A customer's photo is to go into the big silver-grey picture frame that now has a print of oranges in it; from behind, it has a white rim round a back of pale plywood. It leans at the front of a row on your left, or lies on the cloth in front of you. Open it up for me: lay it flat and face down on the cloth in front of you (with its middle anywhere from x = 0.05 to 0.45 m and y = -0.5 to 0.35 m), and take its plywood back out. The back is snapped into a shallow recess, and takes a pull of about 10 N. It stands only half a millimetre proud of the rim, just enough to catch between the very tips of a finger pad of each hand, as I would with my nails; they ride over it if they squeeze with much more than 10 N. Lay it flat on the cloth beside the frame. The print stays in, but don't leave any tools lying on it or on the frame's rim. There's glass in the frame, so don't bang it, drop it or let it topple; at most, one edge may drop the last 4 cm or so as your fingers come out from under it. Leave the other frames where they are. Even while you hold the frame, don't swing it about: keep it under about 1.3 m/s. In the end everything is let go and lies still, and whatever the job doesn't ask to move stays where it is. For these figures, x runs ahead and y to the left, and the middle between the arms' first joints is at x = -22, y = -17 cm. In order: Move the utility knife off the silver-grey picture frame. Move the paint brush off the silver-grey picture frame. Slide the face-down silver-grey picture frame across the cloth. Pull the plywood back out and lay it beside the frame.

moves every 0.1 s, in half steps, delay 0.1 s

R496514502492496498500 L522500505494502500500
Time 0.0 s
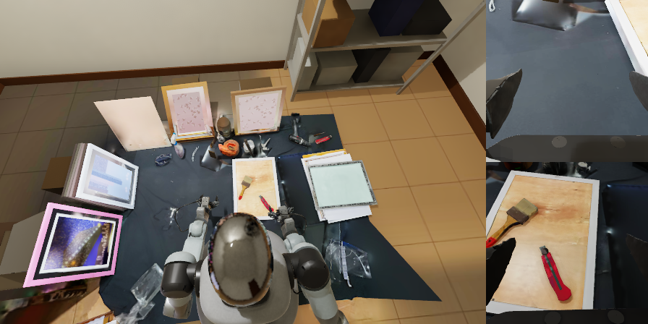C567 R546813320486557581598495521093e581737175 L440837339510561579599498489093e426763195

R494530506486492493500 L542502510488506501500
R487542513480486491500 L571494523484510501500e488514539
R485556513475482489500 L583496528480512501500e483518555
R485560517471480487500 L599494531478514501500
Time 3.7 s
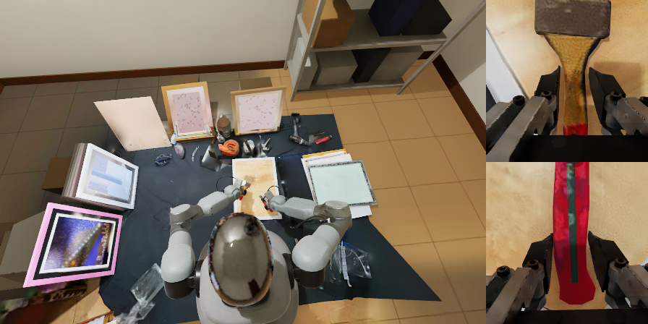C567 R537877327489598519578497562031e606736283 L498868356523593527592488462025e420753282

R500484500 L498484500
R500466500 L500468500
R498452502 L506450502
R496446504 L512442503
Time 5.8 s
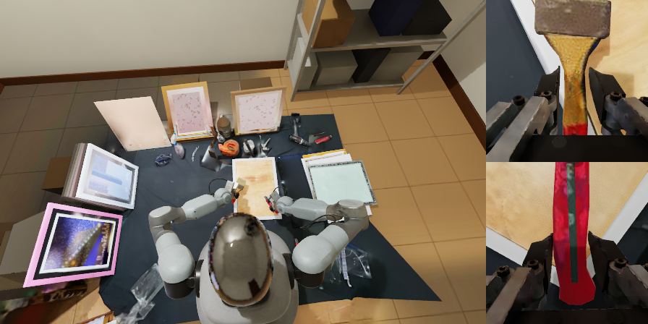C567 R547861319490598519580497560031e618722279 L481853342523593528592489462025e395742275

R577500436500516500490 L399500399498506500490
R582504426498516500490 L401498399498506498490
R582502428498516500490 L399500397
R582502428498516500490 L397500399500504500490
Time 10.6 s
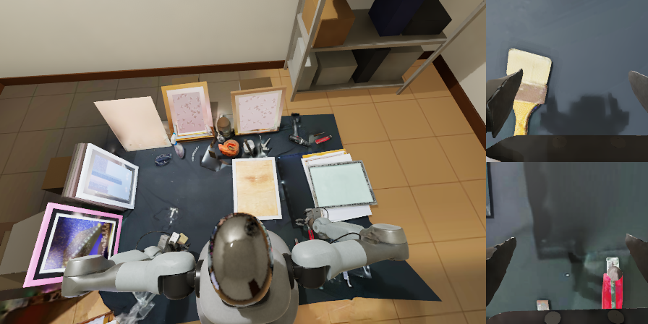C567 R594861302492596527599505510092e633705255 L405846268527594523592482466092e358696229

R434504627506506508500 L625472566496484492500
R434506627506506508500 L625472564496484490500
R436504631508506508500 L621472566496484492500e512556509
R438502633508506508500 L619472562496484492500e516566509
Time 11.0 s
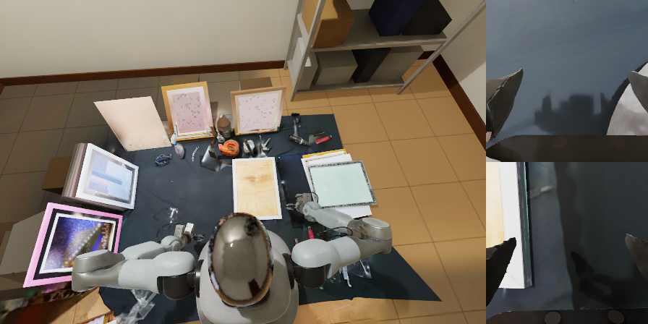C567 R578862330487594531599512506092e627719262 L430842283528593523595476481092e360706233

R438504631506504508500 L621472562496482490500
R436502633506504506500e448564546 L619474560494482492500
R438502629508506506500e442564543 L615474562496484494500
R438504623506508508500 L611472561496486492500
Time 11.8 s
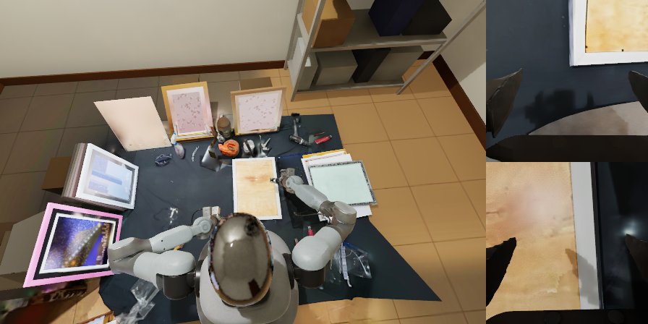C567 R554864374480590539598522501092e607737280 L468834304532592524594467503092e371732243

R490500534 L519498513
R499496514 L506498504
R504498502 L496500502
L496500500
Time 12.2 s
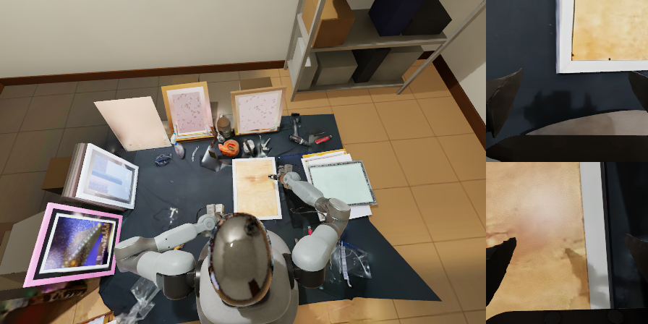C567 R552865378480590539598522500092e603739283 L471833305531592524594466506092e374736244

L496500500
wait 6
L509518514496502500500
R500502500 L519538529492502500500
R500504500 L528562551490502500500
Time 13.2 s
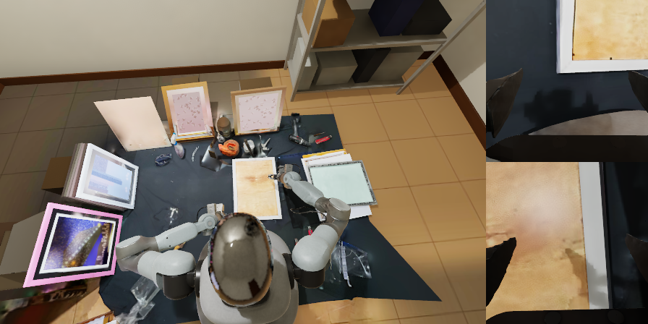C567 R552864378480590539598522500092e603739284 L472836306531592522594467505092e376738246

R500504500 L531578564488504501500
R498506500 L533588574486504503500
R496506498 L532592576484502503500
R498526498 L527592567486502501500
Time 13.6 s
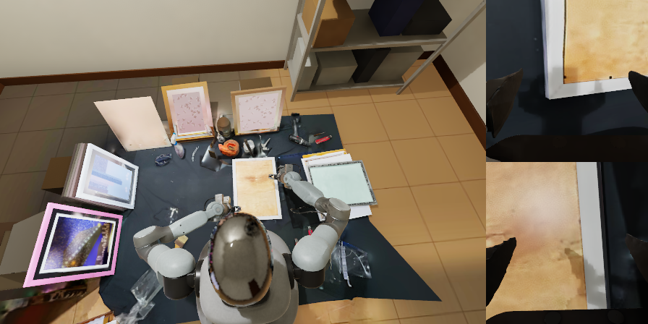C567 R553865378480590539598522500092e602739284 L481850319532594512594467505092e388748257

R498546498500500502500 L519588557488502503500
R498560494 L506576532492500504500
R502562492 L503562516
R496552494 L496552500
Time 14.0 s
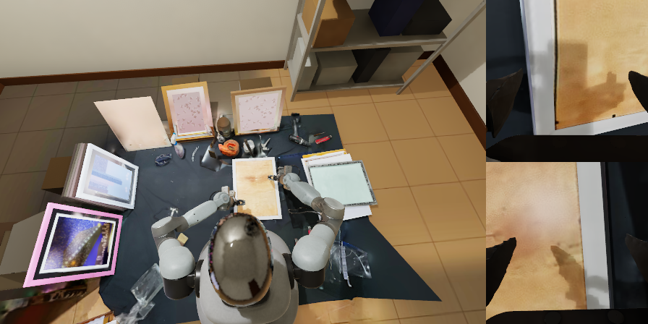C567 R552874379479590539597523501092e597743285 L486867329532595506595468506092e403754268

R494542494 L504542496e523502521
R488526495 L512524499e517498523
R486514495 L512510503
R486506495 L512500503
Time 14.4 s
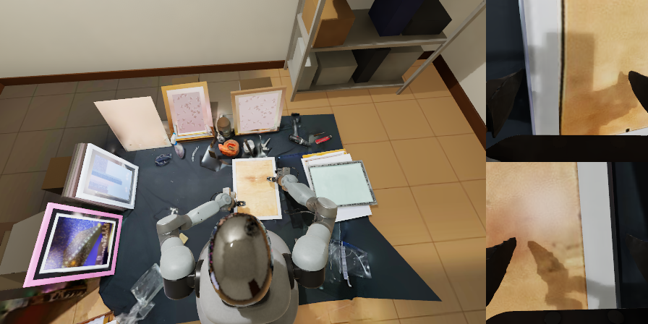C567 R550879379479590539597522500092e592745286 L488872329532595505595468506092e406755270

R488504493 L508500500
R486504493 L506500500
R484504493 L510498502e503492516
R484504493500500504500 L510498502e501490520
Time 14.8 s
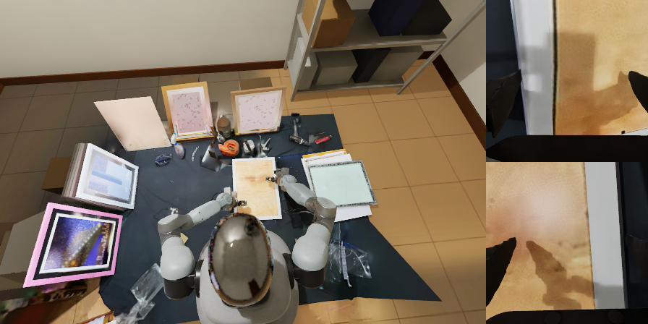C567 R549879378480590539598522500092e592746286 L489872329531595505595469506092e407755271

R486504493 L512496503
R488504493 L512496503
R488504493 L512496503
R488504493 L512496503
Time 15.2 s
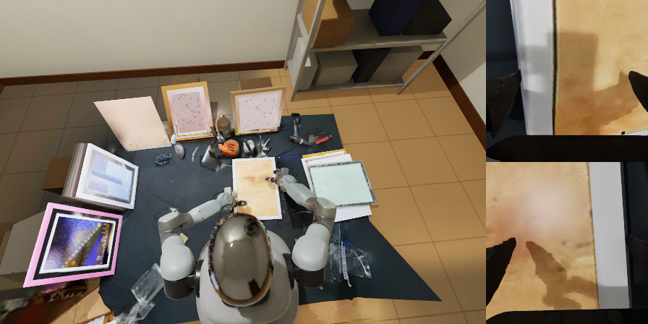C567 R548879378479590539597523500092e592746286 L489872329530595505595469506093e407754273

R488504493 L512496503
R488504493 L510496502
R490504494 L510496502
R490504494 L510496502
R490502496 L508496502
R490502496 L508498500
R492502496 L508498500
R492502496 L508496500
R492502496 L508496500
R492502496 L508496500
R492500496 L508496500
R492500496 L508498500
R492502496 L508498500
R492500496 L508496500
R492500496 L514496501
R492500498 L520496499500500496500
R492500500 L526494495
R494500502502500500500 L534494492498500494500
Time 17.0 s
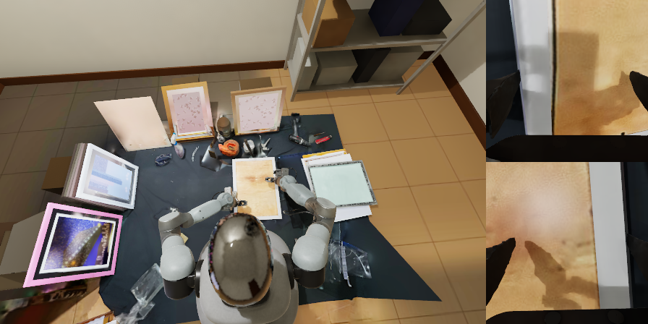C567 R548879378479590539597523500093e591746286 L490873329530595505595470506093e408754273

R500498506 L547492488498498492500
R504498510504498500500 L553492485496498490500
R505496514506496502500 L565490481494496490500e520506505
R507496516506498502500 L575488478495494488500e526510505
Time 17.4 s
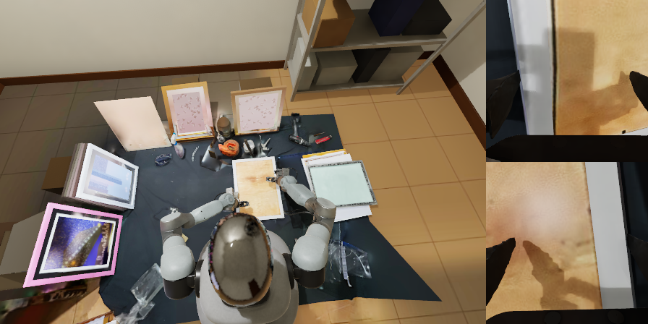C567 R551880379480589541598522500093e591746286 L494873327532595504594467509093e410755273

R515496525508498502500 L579488478495494488500
R521496531512496503500 L581486478495494488500
R515496527510496500500 L581486480495494488500
R509498518506496500500 L571490483495494488500
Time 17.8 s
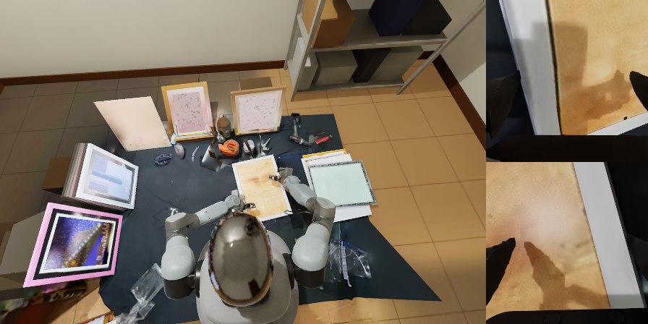C567 R556879385479586547597522503093e590747287 L509872321539592501591461515093e416758273

R509496524508496500500 L567492487494492490500
R512496533512496501500 L571492487494492490500
R511496527510496500500 L567490485494494490500
R507498516 L555492489494494490500
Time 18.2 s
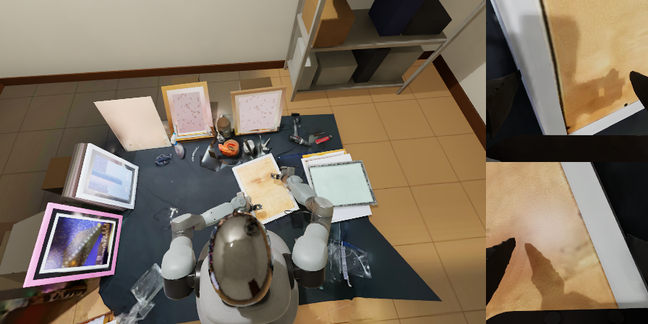C567 R559879389478583552597523506093e589747288 L519871318544590499588457521093e421760272

R502498510 L530496497498496494500
R498496506 L516496501
R494496502 L506496504
R494498502 L504496504
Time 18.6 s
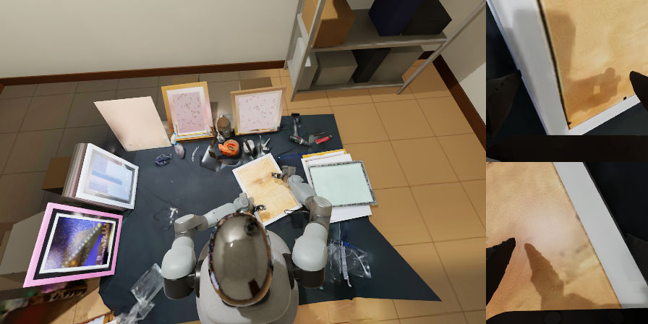C567 R560879390478582552597522506093e587747288 L524871317546589499586455523093e425761271

R494498502 L504496504
R494496502 L504496504
R494496502 L506496504
R494498502 L506496504
R494498502 L504496504
R494496502 L504496504
R494496502 L504496504
R494498502 L506496504
R494498502 L506496504
R494498502502498502500 L516496503498498496500
R494498502 L526494501496496494500
R496500504504496500500 L534494498494496492500
R494504506506494500500 L538494498494496492500
R496504508506496500500 L544494496494496492500
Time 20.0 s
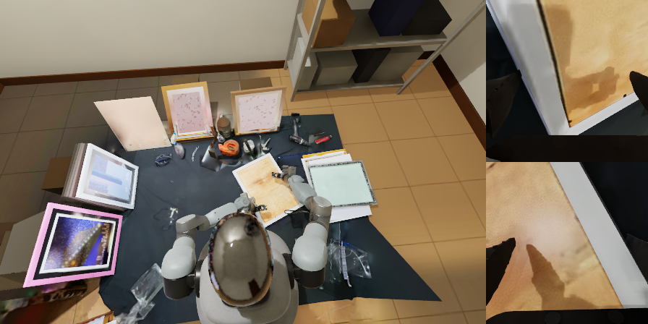C567 R560878392477581554597522508093e587747288 L527871316548587497585454526093e427762271

R496504506 L550492492494496492500
R492504506502496500500 L555492489492496492500
R490504506 L555492489492496492500
R484504507504494500500 L552492492494496492500
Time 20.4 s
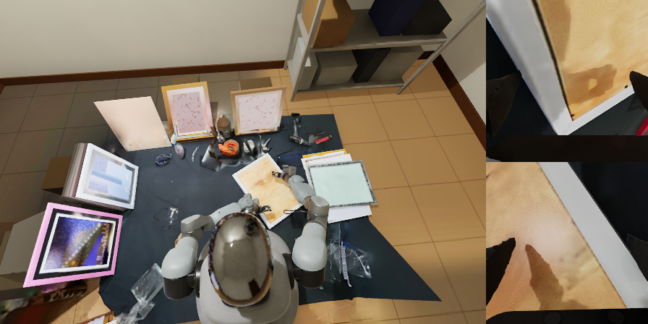C567 R561878394476579556597522510093e584748289 L536871314552585493582452530093e433763271

R478504509506490498500 L550492492494496490500
R478506505504492500500 L548492492492496490500
R482506501 L542494494492496492500
R492506496 L524496503496498494500
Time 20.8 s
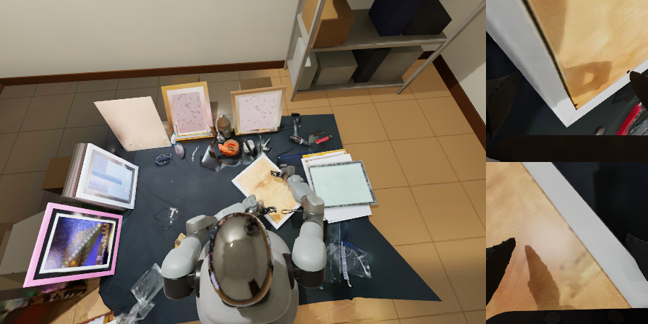C567 R558878397474577558597521515093e580749291 L545871311556582490579450534093e438764271

R494504494 L510496506
R496506492 L502496510
R496506492 L502496510
R496506492 L502496510
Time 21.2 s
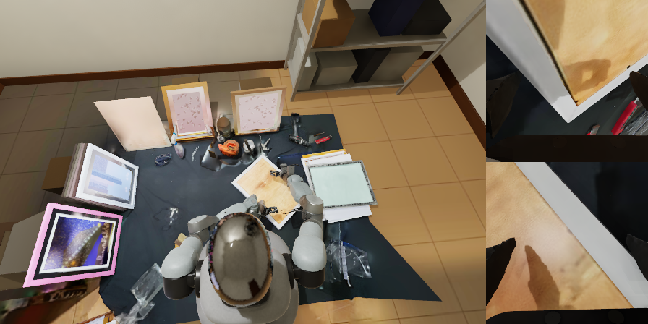C567 R557878397474577559597521515093e579749291 L547871310558581488578449535093e440764270

R496506492 L502496510
R496506492 L502496510
R496506492 L502496510
R496506492 L502496510
R496506492 L502496510
R496506492 L502496510
R496506492 L502496510
R496506492 L502496510
R504500500 L496496502
R510494508 L490494492
R512470509 L490468492
R512444511 L490448492
R523430489496504500500 L475442515508504502500
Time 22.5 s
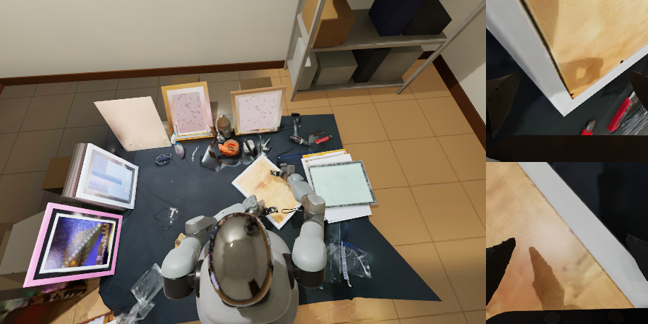C567 R557874396473578556596522516093e586746290 L547865309559580490577448536093e435764270

R533428470492510500500 L458446536516508505500
R547452436486514501500 L426474575528512507500
R552480412480516503500 L409496596536516508500
R563496401478520503500 L393514605539516512500
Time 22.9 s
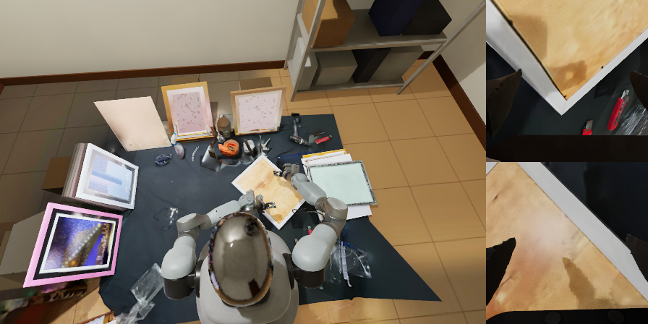C567 R563866386476582551597525506093e603739283 L539856320557582498580444522093e426761273

R567494405478522503500e559482433 L393514605539516512500
R569494405478520503500e553482432 L397512603539518512500
R569494407478522503500 L391514607539516512500
R573494407478522501500 L387518609539516512500
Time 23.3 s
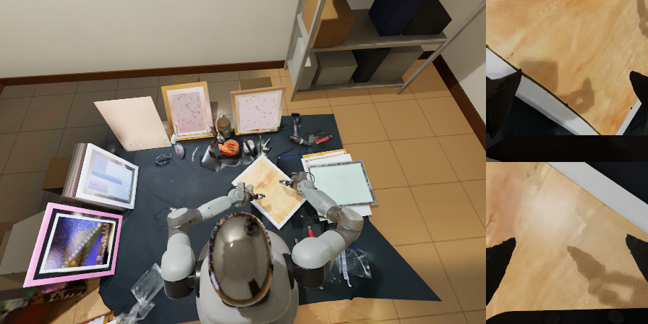C567 R573867365478589539595528488093e614735271 L522855342554582517584446495093e417754278

R571494405478520499500 L385520609539516512500
R573494403478520499500 L385518609537514514500e476484505
R571494405478520501500 L383520607537512514500e484490503
R568498415480518499500 L395520593532510510500
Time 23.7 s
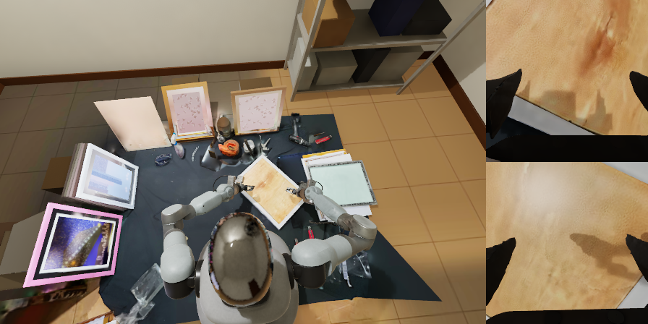C567 R585867341480595525590527467093e622728262 L503854366554576536584457467093e412750282

R566502425482516499500 L400526581527510511500
R552516450488510497500 L423536556518504511500
R547528470494506496500 L444546531506500508500
R533518490 L465536510
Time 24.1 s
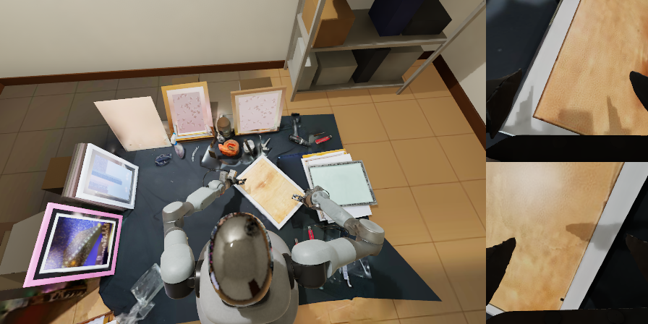C567 R591869330480596517588525459093e625725258 L493856377553573543583464458093e413749284

R528508493 L468524502
R524498503 L474514499
R524498505 L480512495
R524498505 L480512495
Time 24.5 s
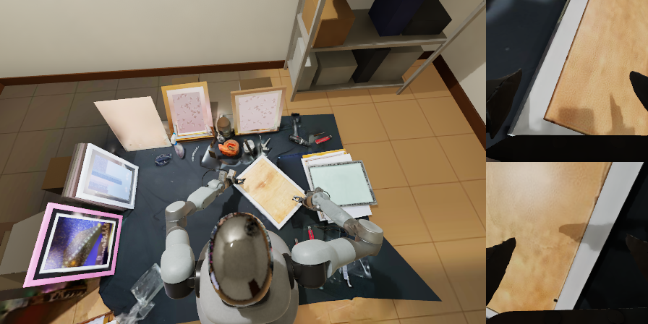C567 R592871328480597517587525458093e625726258 L491859378552573543584465458093e415749285

R524498505 L484510497
R518498505 L490506500
R512498505 L494502500
R506498504 L496502498
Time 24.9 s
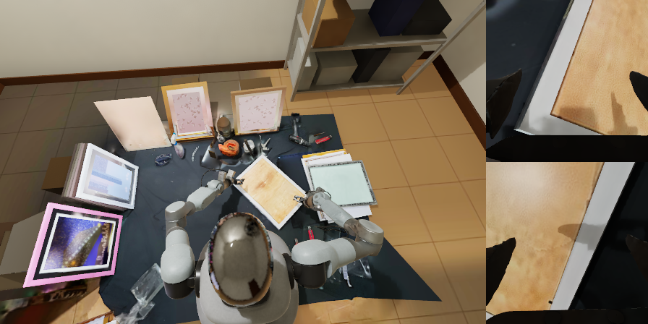C567 R594871328482597517587524458093e625726258 L489860378551574543584466458093e415749284

R506498504
hold
hold
hold
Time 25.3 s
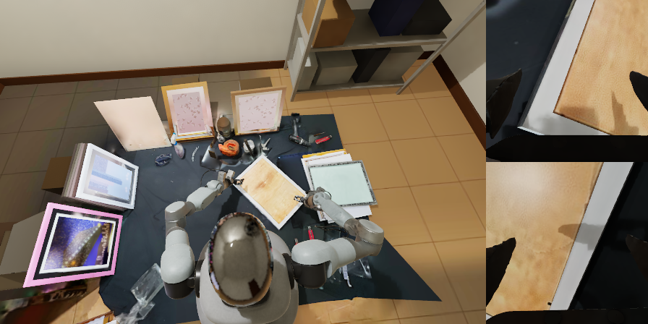C567 R595871329482597517588524458093e625726258 L489860378551574543584466458093e416750284

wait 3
R498518502 L504518498
R498536506 L506534496
R490546506 L504546492
R492546502 L496546496
R490532504 L498532494
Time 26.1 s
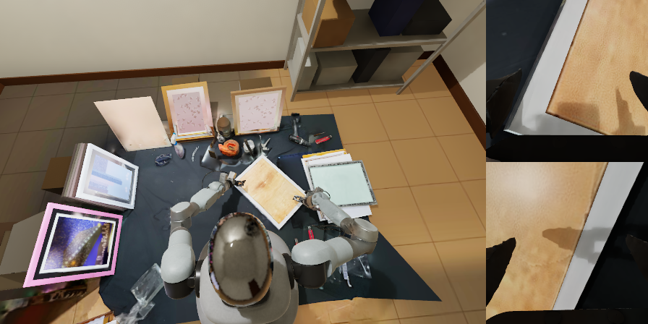C567 R595878331482597518588524458093e622731260 L491867376552574543584466458093e422752284

R488518507 L502518490
R486506509 L504506492
R486504505 L508502492
R486502503 L510498494
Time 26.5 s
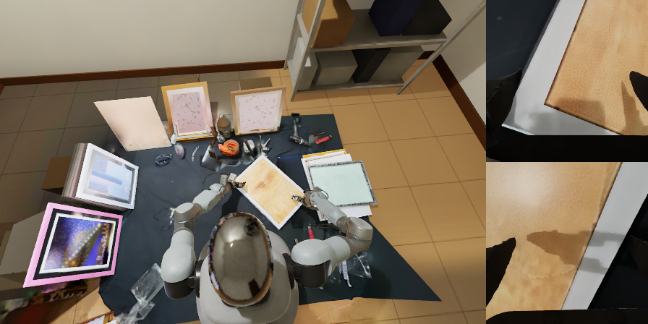C567 R593880332483597517587523458093e619733262 L492870375551574543585466458093e425754284

R486502503 L514498495
R486500503502500502500 L516500493
R484500503e499494512 L518500491
R482500503e499494512 L521500487498502498500
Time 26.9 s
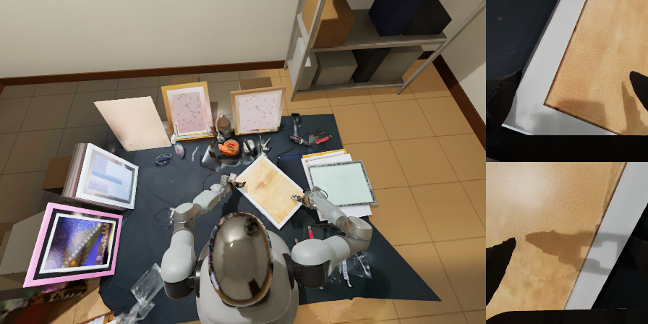C567 R593880333483597518587523457093e619734262 L492870375550575544585467459093e424754283

R480498505 L523500485
R480498503 L521500477494502498500
R478498501502496504500 L522502469492502498500
R478498499504494504500 L516502455488502499500
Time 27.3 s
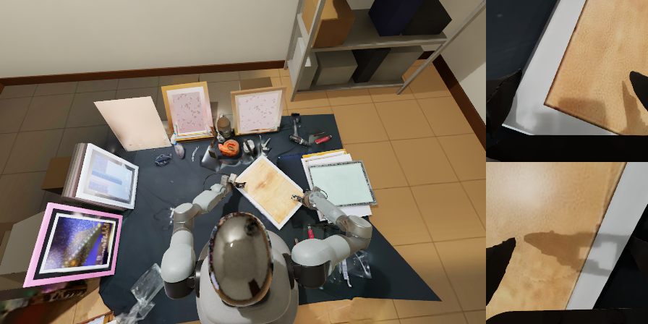C567 R593880333484597518588522458093e619733263 L492870374549576543586468460093e423753283

R480498497504492504500 L513502445482502503500
R480498497502494504500 L509502434478504505500
R480498499 L509498432478504507500
R480498505504488502500 L507496430480500507500e469500480
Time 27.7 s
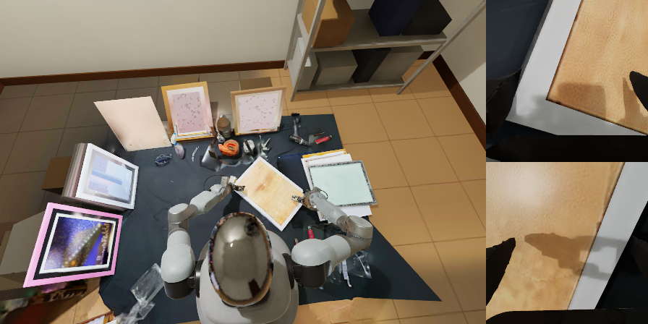C567 R593880332483597518589523461093e620732263 L489871365544583534588468464093e417752282

R483498511508480500500 L509496430480498505500e471504477
R483496513506486502500 L508496422480494503500
R483496511504496504500 L506496416480490505500
R481498525506488502500 L510496412482490503500
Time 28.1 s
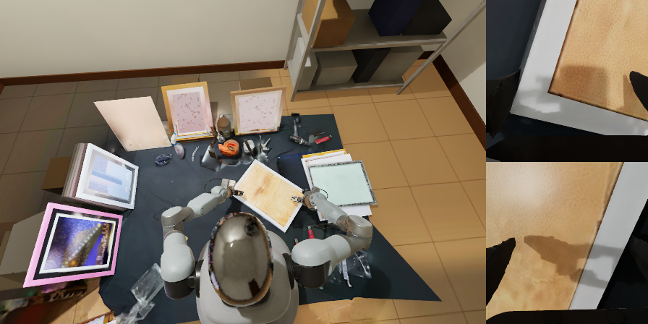C567 R593880333483597520593523470093e619732264 L486872353536590524591470472093e411752278

R480498539510480500500e489502527 L516494417484490501500
R478498547510482502500 L518494415484488501500
R476498547508484502500 L520494411482488499500
R474498551508484502500 L530494407484488497500
